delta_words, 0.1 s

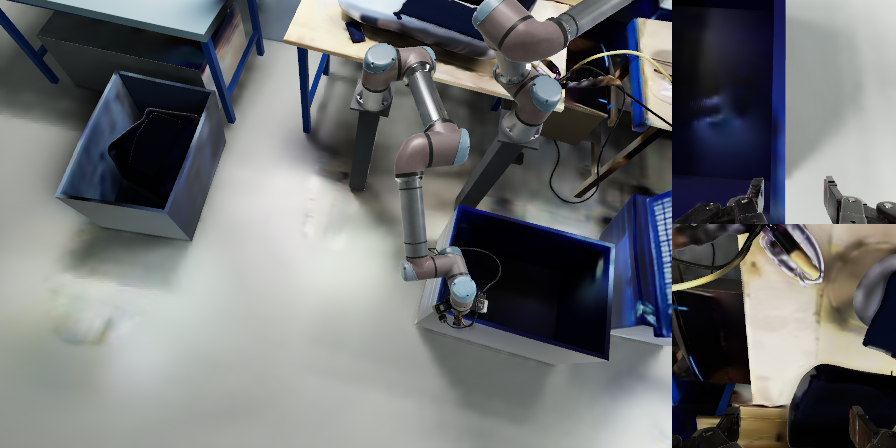R 940 903 1348, 11 88 45, -97 -1 26, 87. L 520 1541 299, 23 97 -7, -27 -1 -96, 52. Camera 2044, 3 92 40, 100 -3 0

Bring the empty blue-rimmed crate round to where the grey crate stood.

R open 1 L right 9 down 5 away 5 ccw 1 open 1
